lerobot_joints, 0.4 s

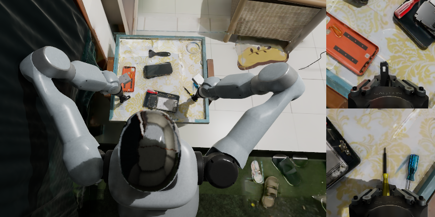R joints -133 -52 56 102 109 -18 9, 429 -201 12, 18 15 -97, 64 -77 0, 14. L joints -51 -64 131 -101 -103 19 0, 412 198 12, 7 -11 -99, -83 -55 0, 18. Camera -40 -26 1278, 30 0 -95, 2 -100 1
{"right_j1.pos": -133.5, "right_j2.pos": -52.1, "right_j3.pos": 56.0, "right_j4.pos": 102.5, "right_j5.pos": 109.3, "right_j6.pos": -18.2, "right_j7.pos": 9.2, "right_grip.pos": 14, "left_j1.pos": -50.9, "left_j2.pos": -64.2, "left_j3.pos": 131.5, "left_j4.pos": -101.3, "left_j5.pos": -103.1, "left_j6.pos": 19.0, "left_j7.pos": -0.2, "left_grip.pos": 18}

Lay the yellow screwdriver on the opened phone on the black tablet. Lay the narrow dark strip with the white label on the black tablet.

{"right_j1.pos": -132.3, "right_j2.pos": -51.8, "right_j3.pos": 55.9, "right_j4.pos": 103.2, "right_j5.pos": 109.5, "right_j6.pos": -18.8, "right_j7.pos": 9.1, "right_grip.pos": 0, "left_j1.pos": -51.9, "left_j2.pos": -64.1, "left_j3.pos": 131.5, "left_j4.pos": -102.0, "left_j5.pos": -103.1, "left_j6.pos": 19.4, "left_j7.pos": 0.0, "left_grip.pos": 0}
